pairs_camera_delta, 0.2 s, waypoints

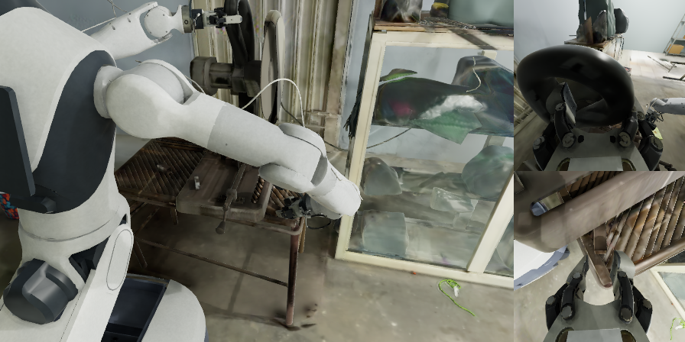R 83 128 1104, -57 21 80, 69 -41 60, 39. L -54 -477 1052, 99 -10 8, 12 51 -85, 88. Camera 749, -1 -84 -55

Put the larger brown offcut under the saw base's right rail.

R: position x=+13 y=-4 z=-20 rotation rx=+1.0 ry=+1.3 rz=+2.7 grip=+1 | L: position x=-8 y=-1 z=+3 rotation rx=+0.5 ry=-1.0 rz=-1.3 grip=-4
